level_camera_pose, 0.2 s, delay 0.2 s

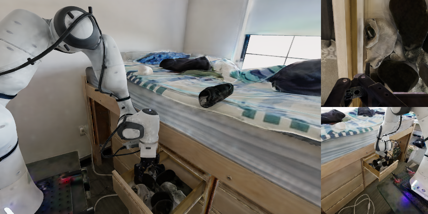R -32 622 572, -2 100 -6, 69 6 72, 76. Camera 176, 2 40 92, 100 -6 0
R492655393498600494569506572076

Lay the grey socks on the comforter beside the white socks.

R489657393493600494571509569076
